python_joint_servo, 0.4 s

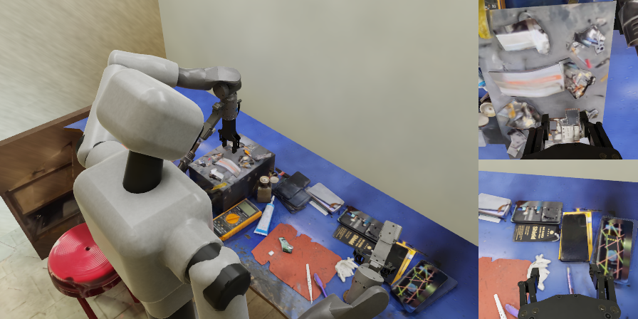R joints -7 17 23 -115 -8 55 47, 464 -329 169, 77 22 -60, 26 -96 -1, 72. L joints -111 45 128 -79 9 -55 -56, 472 293 183, 0 0 -100, -6 100 0, 44. Camera -199 -504 1054, 50 55 -67, 74 -67 0
right.servo_j([-0.121, 0.301, 0.395, -2.005, -0.147, 0.959, 0.823])
right.gripper.move(0.072)
left.servo_j([-1.942, 0.791, 2.240, -1.384, 0.162, -0.963, -0.979])
left.gripper.move(0.044)

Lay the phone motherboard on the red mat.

left.servo_j([-1.962, 0.791, 2.243, -1.386, 0.149, -0.969, -0.991])
left.gripper.move(0.037)
